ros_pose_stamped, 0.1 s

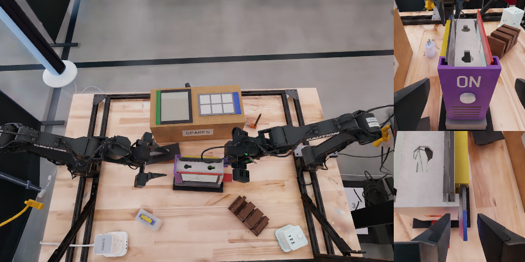R -14 -109 156, 5 57 -82, 100 -9 0, 24. L -33 122 199, -7 -90 -43, -100 8 0, 79. Camera -291 9 1034, 41 -1 -91, -3 -100 -1
right_pose: {position: {x: -0.0136, y: -0.1089, z: 0.1565}, orientation: {x: -0.703, y: -0.645, z: -0.220, w: 0.202}}
right_gripper: {position: 0.0242}
left_pose: {position: {x: -0.0329, y: 0.1215, z: 0.1987}, orientation: {x: 0.574, y: -0.620, z: 0.362, w: 0.393}}
left_gripper: {position: 0.0788}

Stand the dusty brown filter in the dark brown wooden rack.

right_pose: {position: {x: -0.0139, y: -0.1085, z: 0.1561}, orientation: {x: -0.702, y: -0.646, z: -0.219, w: 0.202}}
right_gripper: {position: 0.0000}
left_pose: {position: {x: -0.0328, y: 0.1215, z: 0.1987}, orientation: {x: 0.574, y: -0.620, z: 0.362, w: 0.393}}
left_gripper: {position: 0.0794}
